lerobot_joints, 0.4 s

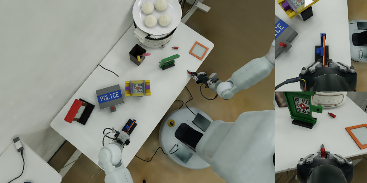R joints -30 20 -72 117 80 27 58, 323 -332 14, 69 -18 -71, -25 -97 0, 14. L joints -8 -24 57 -93 -18 23 63, 443 263 132, 0 -33 -95, -100 -3 1, 15. Camera 434 161 1176, 10 -13 -99, -80 -60 0
{"right_j1.pos": -30.4, "right_j2.pos": 20.3, "right_j3.pos": -71.8, "right_j4.pos": 116.6, "right_j5.pos": 79.9, "right_j6.pos": 27.3, "right_j7.pos": 58.1, "right_grip.pos": 15, "left_j1.pos": -7.6, "left_j2.pos": -24.4, "left_j3.pos": 57.3, "left_j4.pos": -93.4, "left_j5.pos": -18.4, "left_j6.pos": 23.2, "left_j7.pos": 63.1, "left_grip.pos": 17}

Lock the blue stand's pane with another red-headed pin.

{"right_j1.pos": -30.4, "right_j2.pos": 20.3, "right_j3.pos": -71.8, "right_j4.pos": 116.6, "right_j5.pos": 79.9, "right_j6.pos": 27.3, "right_j7.pos": 58.1, "right_grip.pos": 0, "left_j1.pos": -10.9, "left_j2.pos": -22.3, "left_j3.pos": 56.1, "left_j4.pos": -95.3, "left_j5.pos": -18.4, "left_j6.pos": 24.3, "left_j7.pos": 67.1, "left_grip.pos": 18}
